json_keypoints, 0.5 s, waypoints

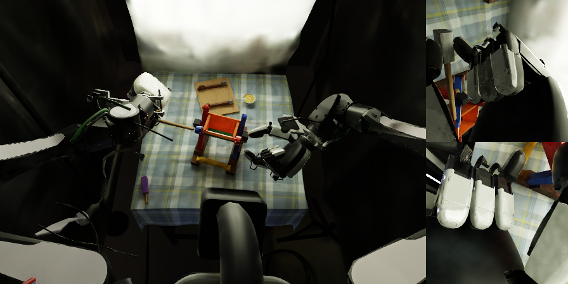R 347 -66 131, 50 77 -39, 79 -21 58, 33, tips 44 102 68, 46 42 74, 24 75 6, 38 73 -9, 50 73 -26. L 427 229 130, 0 -1 -100, 97 -25 1, 14, tips 39 -92 70, 39 -51 72, 23 -73 11, 38 -73 -4, 48 -73 -18. Camera -12 25 755, 50 1 -86, 3 -100 1
{"right": {"points": [286.9, -158.5, 178.3, 325.9, -60.4, 115.5, 367.8, -71.7, 146.4], "thumb": [44.5, 101.9, 67.8], "index": [46.0, 42.4, 73.6], "middle": [23.9, 75.5, 5.6], "ring": [38.2, 72.9, -8.8], "little": [49.7, 72.7, -26.0]}, "left": {"points": [427.1, 230.8, 250.4, 443.9, 225.1, 130.5, 410.8, 233.7, 130.3], "thumb": [38.7, -92.1, 70.1], "index": [38.9, -50.7, 72.0], "middle": [22.9, -72.7, 11.3], "ring": [38.2, -72.6, -3.5], "little": [47.6, -73.1, -18.3]}}

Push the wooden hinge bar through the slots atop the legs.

{"right": {"points": [306.0, -131.4, 163.0, 342.7, -32.7, 98.3, 389.3, -45.2, 132.8], "thumb": [44.5, 101.4, 67.8], "index": [46.0, 42.8, 73.5]}, "left": {"points": [427.2, 230.6, 250.4, 437.2, 226.6, 130.4, 417.9, 231.6, 130.3], "middle": [23.0, -72.7, 11.3]}}
